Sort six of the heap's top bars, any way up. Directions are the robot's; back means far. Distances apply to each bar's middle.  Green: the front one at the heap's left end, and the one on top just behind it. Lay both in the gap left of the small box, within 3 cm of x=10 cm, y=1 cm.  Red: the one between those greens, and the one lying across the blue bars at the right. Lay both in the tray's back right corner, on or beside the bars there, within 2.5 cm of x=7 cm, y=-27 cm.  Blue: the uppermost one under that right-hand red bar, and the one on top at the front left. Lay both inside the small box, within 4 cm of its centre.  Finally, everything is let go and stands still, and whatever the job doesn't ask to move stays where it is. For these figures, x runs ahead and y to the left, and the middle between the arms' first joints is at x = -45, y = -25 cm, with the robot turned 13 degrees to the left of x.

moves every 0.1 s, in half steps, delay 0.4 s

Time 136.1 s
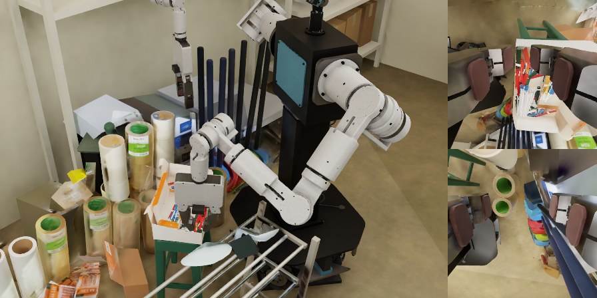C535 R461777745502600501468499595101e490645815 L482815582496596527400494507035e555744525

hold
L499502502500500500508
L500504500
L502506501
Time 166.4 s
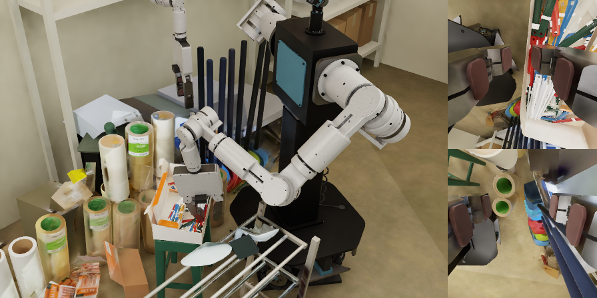C535 R461777745502600501468499595101e490645815 L490827609515596524401513510047e543745546

L498500499500500500507
hold
hold
L500500500500500500507
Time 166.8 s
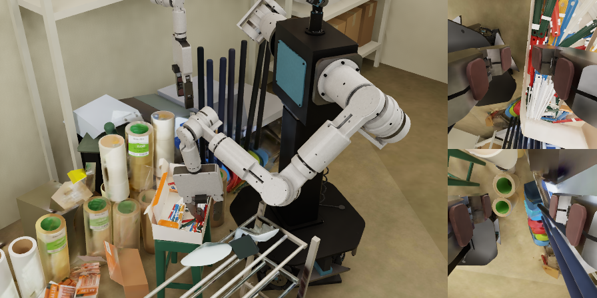C535 R461777745502600501468499595101e490645815 L490827609515596524401513510049e543745546

hold
hold
hold
L502500501500500500508
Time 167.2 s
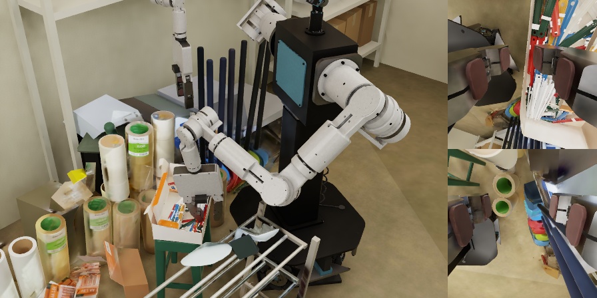C535 R461777745502600501468499595101e490645815 L490827609515596524401513510051e543745546

hold
L498502499500502500500
L499504497500504500505
L501504498500506500505
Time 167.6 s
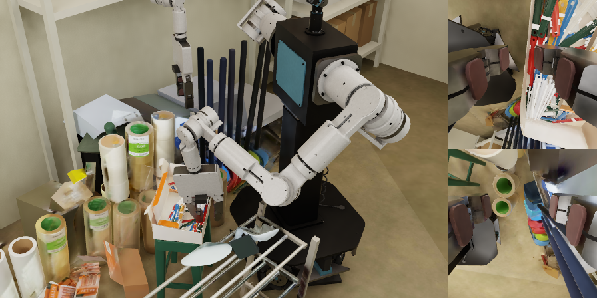C535 R461777745502600501468499595101e490645815 L490827609515596524401513510052e543745546

L499504497500506500500
L499504497500504500500
L499504497500504500508
L498504499500506500500
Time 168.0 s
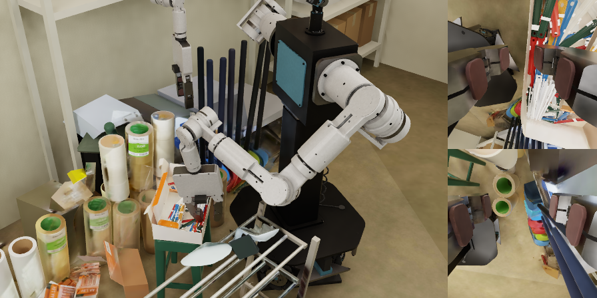C535 R461777745502600501468499595101e490645815 L490827608515596524401513512050e543745546

L500504500e500508511
L501504498e504510508
L500504500502502501507
L498504499
